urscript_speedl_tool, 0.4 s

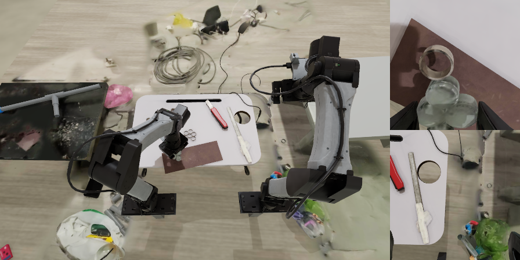R 296 538 441, -1 88 47, 100 -1 4, 98. L -101 797 355, -1 100 -4, 68 3 73, 49. Camera 848, -2 86 50, 100 2 0

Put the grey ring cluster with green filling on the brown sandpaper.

speedl(in_tool([0.000, 0.000, 0.000, 0.00, 0.00, 0.00]), a=5) # right
rq_move(0) # right
speedl(in_tool([-0.008, -0.002, 0.035, -0.01, 0.00, -0.01]), a=5) # left
rq_move(240) # left
